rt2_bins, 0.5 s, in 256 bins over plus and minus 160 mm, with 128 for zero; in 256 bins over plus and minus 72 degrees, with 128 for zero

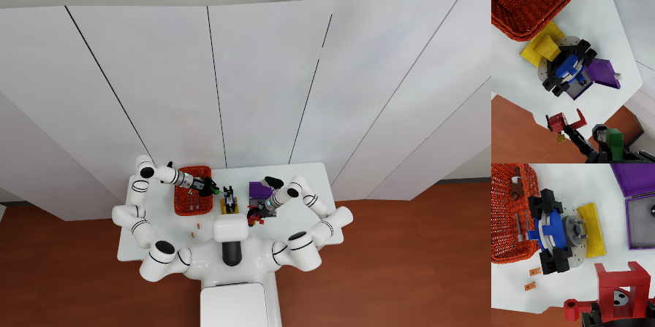R 234 -107 191, -3 47 -88, -8 -88 -47, 54. L 303 67 367, 0 -70 -72, 71 -50 49, 15. Camera -178 -34 1420, 50 -3 -87, -7 -100 0

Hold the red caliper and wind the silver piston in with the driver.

0 113 132 72 112 172 46 202 128 128 128 128 128 128 255
